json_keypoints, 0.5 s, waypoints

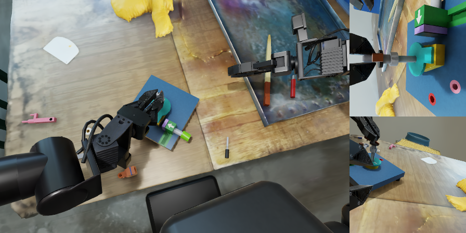R 442 -225 171, 31 82 -48, 18 -55 -82, 35. L 421 28 174, 66 -57 -49, 66 76 0, 13. Camera 170 38 709, 31 -8 -95, -25 -97 0
{"right": {"points": [404.5, -323.2, 228.4, 437.3, -210.0, 193.0, 447.1, -239.9, 148.5]}, "left": {"points": [341.9, 96.8, 233.0, 431.5, 40.8, 173.8, 409.9, 15.9, 173.9]}}

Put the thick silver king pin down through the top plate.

{"right": {"points": [404.4, -323.1, 228.4, 437.2, -209.8, 193.1, 447.1, -240.1, 148.0]}, "left": {"points": [341.8, 96.9, 227.3, 427.2, 35.9, 168.3, 414.1, 20.8, 168.3]}}
